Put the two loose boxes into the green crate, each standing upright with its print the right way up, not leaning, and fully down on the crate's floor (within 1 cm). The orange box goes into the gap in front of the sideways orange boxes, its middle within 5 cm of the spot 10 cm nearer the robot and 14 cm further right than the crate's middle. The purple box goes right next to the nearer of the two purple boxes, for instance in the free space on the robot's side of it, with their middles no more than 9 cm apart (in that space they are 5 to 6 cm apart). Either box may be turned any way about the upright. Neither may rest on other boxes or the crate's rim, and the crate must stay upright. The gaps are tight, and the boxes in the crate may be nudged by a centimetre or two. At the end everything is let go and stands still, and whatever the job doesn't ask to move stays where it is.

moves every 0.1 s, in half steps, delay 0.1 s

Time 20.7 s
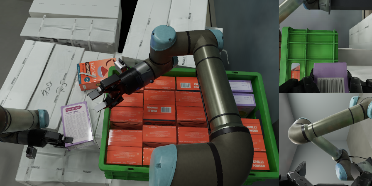C561 R459684340418501442501600501087 L432759335599500484500600500054

L494492503
R498502502 L494492501
L494494501
R498500502498502500500 L494494503
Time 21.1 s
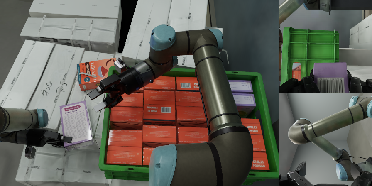C561 R459684340418501442501600501087 L431758335599500484500600500054

L496494502
L496492502
R500498500 L496492500
L494492503
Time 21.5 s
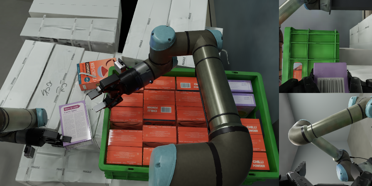C561 R459684340418500443501600500087 L431757335599500484500600500054

L494494503
L494494503
R498498500 L496494500
L498496502
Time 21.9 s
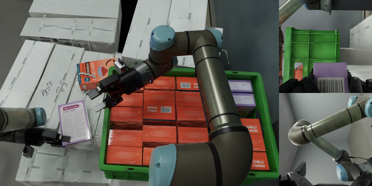C561 R459684340418500443500600500087 L430757335599500484500600500054

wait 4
L500494498500504500490
L503480490500514500490
L506460479500530500490
L506436467500546500490
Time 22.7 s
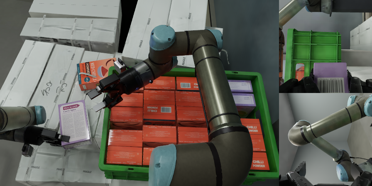C561 R458684340418500443500600500087 L430753334597500477500600500054

L500416460500558500490
L489396451500568500490
L476378448500576500490
L460362448500582500490
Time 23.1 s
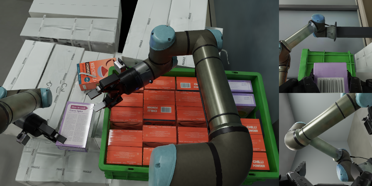C561 R458684340418500443500600500087 L429736326580500441500600500054

L447352453500586500490
L433346461500584500490
L427346472500582500490
L423352480500574500490
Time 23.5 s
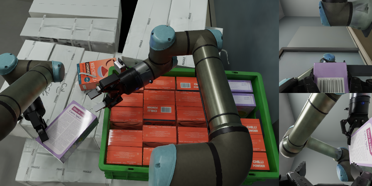C561 R458684340418500443500600500087 L418709318540500408500600500054

L426364490500568500490
L435384497500556500490
L450410501500544500490
L468444503500526500490
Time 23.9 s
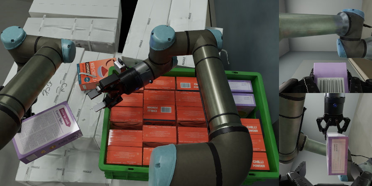C561 R458684340418500443500600500087 L406687317504500400500600500054

L486474502500512500490
L498494500
hold
hold
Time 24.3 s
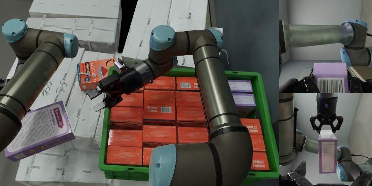C561 R458684340418500443500600500087 L404684318498500400500600500054

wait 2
R461500474
R389500424
R362500396500498500500
R407496426
R473496475
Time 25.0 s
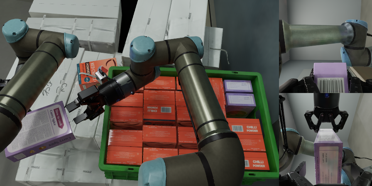C561 R440684327418500442501600500087 L404684318498500400500600500054

hold
hold
hold
hold
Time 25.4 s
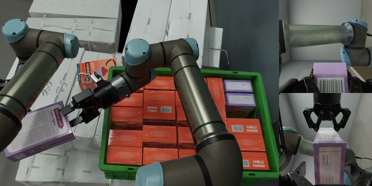C561 R440684327418500442501600500087 L404684318498500400500600500054

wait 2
R500500500500500500460
R500500500500500500460
R500500500500500500460
R500500500500500500460
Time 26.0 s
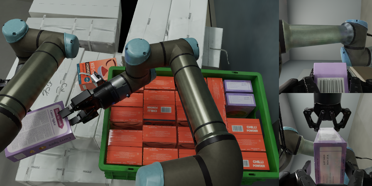C561 R440684327418500442500600500054 L404684317498499400500600499054

R500500500500500500460
R500500500500500500460
R500500500500500500460
hold
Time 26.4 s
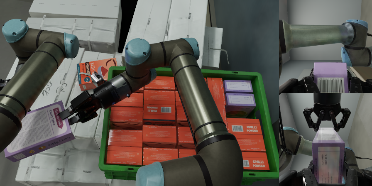C561 R440684327418500442500600500054 L404684317498500400500600500054

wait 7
L500500500500500500534
L500500500500500500534
L500500500500500500534
L500500500500500500528
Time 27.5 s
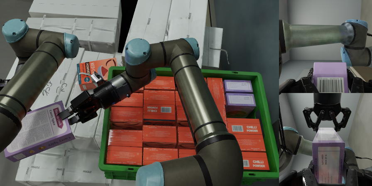C561 R440684327418500442501600500054 L404684317498500400500600500073

L500500500500500500515
hold
hold
hold
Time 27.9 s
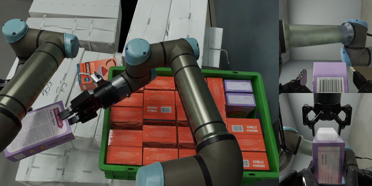C561 R440684326418500442500600500054 L404684317498500400500600500088

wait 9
R504498498500498500490
R517490492504492500490
R538478484511484495490
R562470479519474490490
R582466475524468483490
R602470477529464475490
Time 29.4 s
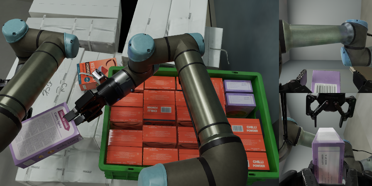C561 R449680323428510432505599510054 L404684317498500400500600500088

R619476485537466466490
R637482499541468455490
R649484518547472447490
R659482537550480440490
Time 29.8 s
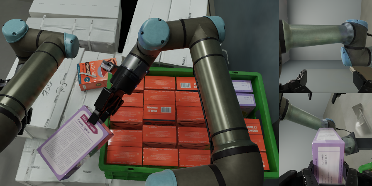C561 R473676322450544426525590536054 L404684317498500400500600500088

R663476555555488436490
R664466569557498435490
R661450577557504435490
R651438578554512440490
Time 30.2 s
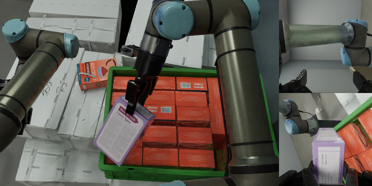C561 R502671333479582446553556564054 L404684317498500400500600500088

R635432572548514446490
R613434560542516457490
R587442545533514468490
R553460526520510480490
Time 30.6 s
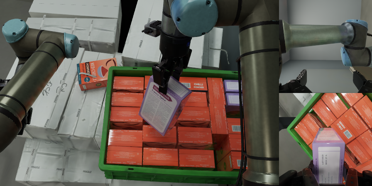C561 R523659345501596472570520569054 L404684317498500400500600500088

R523480512509504491490
R506494503
hold
hold
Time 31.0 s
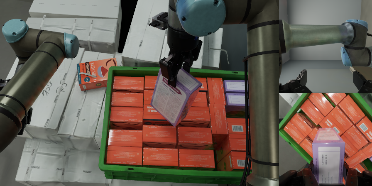C561 R526657346504597475572514568054 L404684317498500400500600500088

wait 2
R504502502
R517502506504496502490
R536504512508490503490
R556502518515482506490
R575504522519476506490
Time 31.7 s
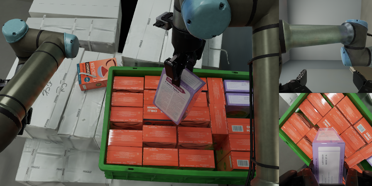C561 R532657348504598480568512572054 L404684317498500400500600500088

R591506520523472506490
R602510517524468501490
R614510512526466499490
R619512505526464495490
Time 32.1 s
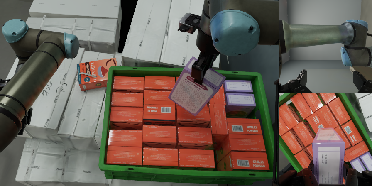C561 R549659351504600495553502585054 L404684317498500400500600500088

R622514497525464493490
R621516487525462487490
R618516479525462485490
R612516472522464481490
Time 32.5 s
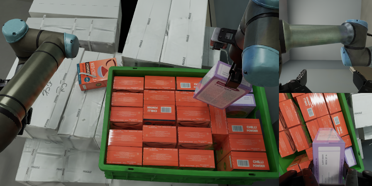C561 R571662350509599512531485594054 L404684317498500400500600500088

R603516469520468480490
R591516466516472480490
R577516466514476480490
R561514467510480483490
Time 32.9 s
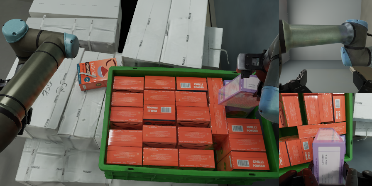C561 R588665344517595525511473596054 L404684317498500400500600500088

R544510475506484485490
R529504485503490490490
R513502493502496496490
R504500498
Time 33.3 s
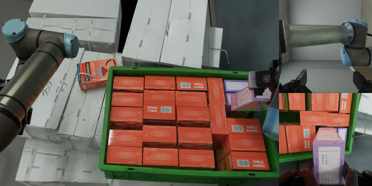C561 R594667340522593530501469595054 L404684317498500400500600500088

hold
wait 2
R502510500
R504522500502504500490
R504524500
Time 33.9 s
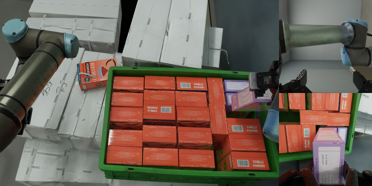C561 R594668340522593530502469595054 L404684317498500400500600500088

R502524500
R500526500
R500534498
R500532500
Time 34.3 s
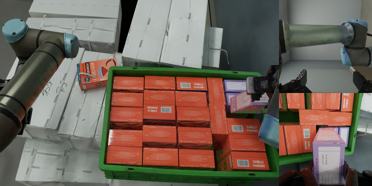C561 R594673340522593530503468595054 L404684317498500400500600500088

R500526500
R500522500
R500518500
R500518500
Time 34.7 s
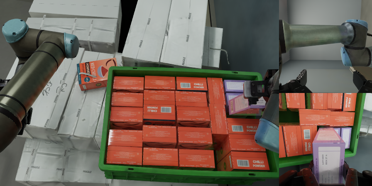C561 R594678340522593530503468595054 L404684317498500400500600500088

R502516500
R502516500
R502512496
R499510494
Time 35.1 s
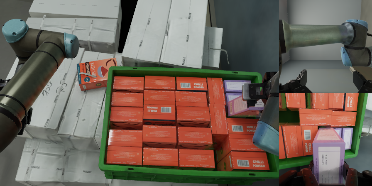C561 R594680340522593530503468595054 L404684317498500400500600500088

R499508490498500500490
R499506490
R500504500492500501490
R501502512488500499490
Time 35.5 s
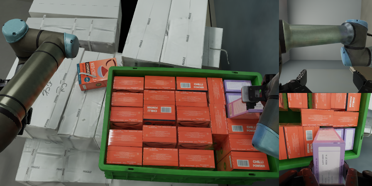C561 R594681338522593529503469595054 L404684317498500400500600500088

R502500522484500500490
R502502522484500500490
R502502520484500502490
R500502520484500502490
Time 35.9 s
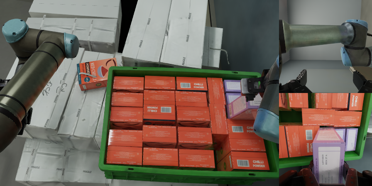C561 R594681342522596520503479598054 L404684317498500400500600500088

R500500514488500501490
R499504512490500499490
R501506512492500499490
R502508514492500499490
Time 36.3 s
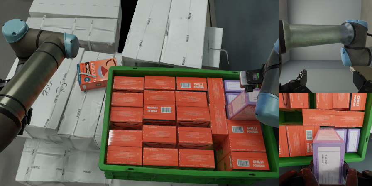C561 R594681345522597513504486599054 L404684317498500400500600500088

R501506512492500501490
R499506510492500501490
R501506508492500501490
R499506508494500501490
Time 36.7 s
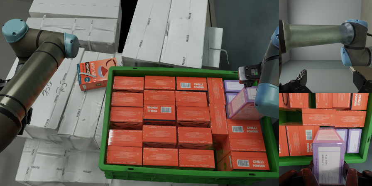C561 R595682347521597509504490599054 L404684317498500400500600500088

R501504508494500501490
R499504508
R501504508494500499490
R500504504
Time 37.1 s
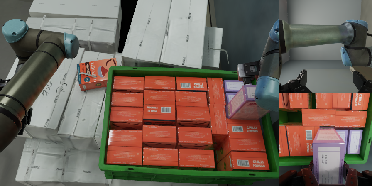C561 R595683348521598506504493600054 L404684317498500400500600500088

R500504504
R500504504496500500490
R501504506
R501504506
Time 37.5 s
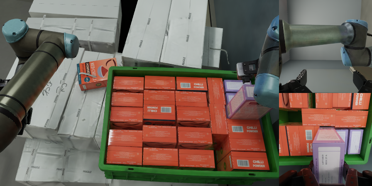C561 R595683349521598504504495600054 L404684317498500400500600500088

R500504504496500500490
R501504506
R501502506
R500504504496500500490
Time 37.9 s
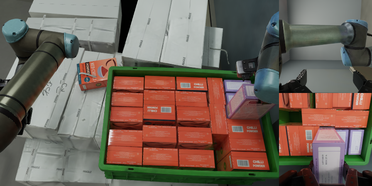C561 R595684350521598502504497600054 L404684317498500400500600500088

R501502506
R501504506494500501490
R498502504
hold
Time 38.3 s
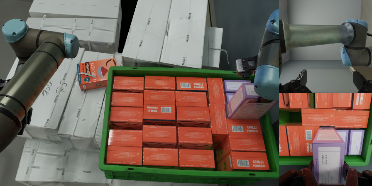C561 R595684350521598500504499600054 L404684317498500400500600500088

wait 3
R500512500
R500522500
R500532500
R500532502
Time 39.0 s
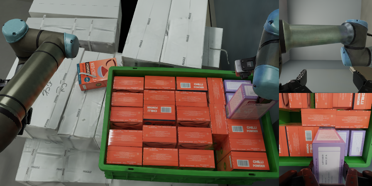C561 R595687351521598500504500600054 L404684317498500400500600500088

R500534502
R500534502
R500534500
R500532500
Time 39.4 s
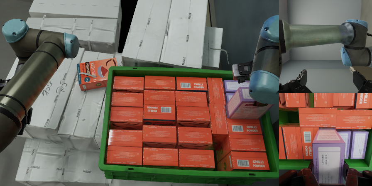C561 R595692351521598500504500600054 L404684317498500400500600500088

R500532500
R500532500
R500534500
R500534500
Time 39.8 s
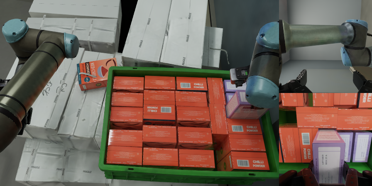C561 R595698351521598500504500600054 L404684317498500400500600500088

R500534500
R500532500
R500532500
R500532500
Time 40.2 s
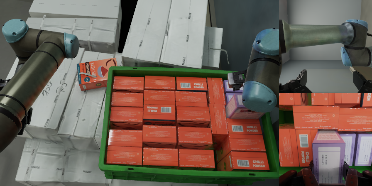C561 R595703351521598500504500600054 L404684317498500400500600500088

R500532500
R500532500
R500522500
R500520500
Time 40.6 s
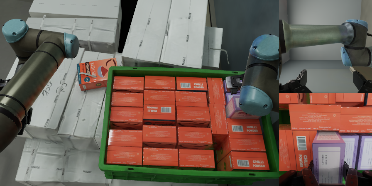C561 R595709351521598499504500600054 L404684317498500400500600500088

R500518500
R500522498
R500520498
R500520500
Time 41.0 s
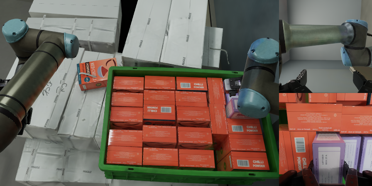C561 R595711351521598499504500600054 L404684317498500400500600500088

R500518500
R500516500
R500514498
R500514500
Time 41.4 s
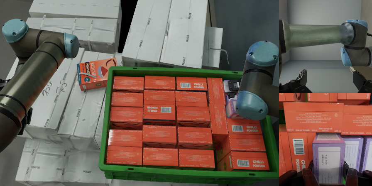C561 R595714351521598500504500600054 L404684317498500400500600500088

R500514500
R500512500
R500512500
R500510500
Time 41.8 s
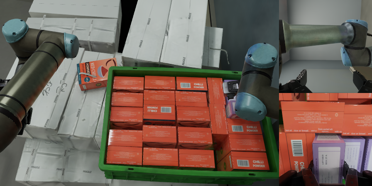C561 R595716351521598500504500600054 L404684317498500400500600500088

R500510500
R500508498
R500508498
R500508500
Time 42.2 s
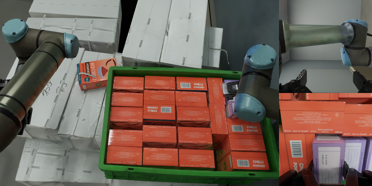C561 R595717351521598499504500600054 L404684317498500400500600500088

R500506500
R500508500
R500508498
R500508500
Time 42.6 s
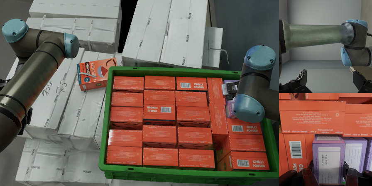C561 R595718351521598500504500600054 L404684317498500400500600500088

R500508500
R500508500
R500508500
R500506500
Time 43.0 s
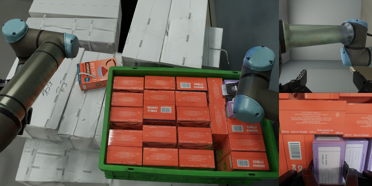C561 R595719351521598499504500600054 L404684317498500400500600500088

R500504500
hold
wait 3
R500502500500500500517
R500502500500500500517
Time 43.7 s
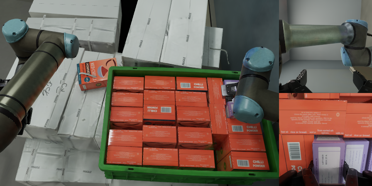C561 R595720351521598499504500600054 L404684317498500400500600500088

R500500500500500500517
R500500498500500500512
hold
hold
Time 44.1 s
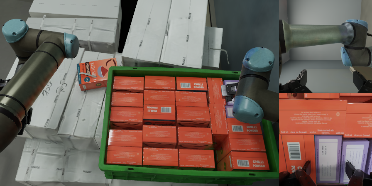C561 R595720351521598499504500600070 L404684317498500400500600500088

hold
hold
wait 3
R500488500500500500517
R500476500500500500517
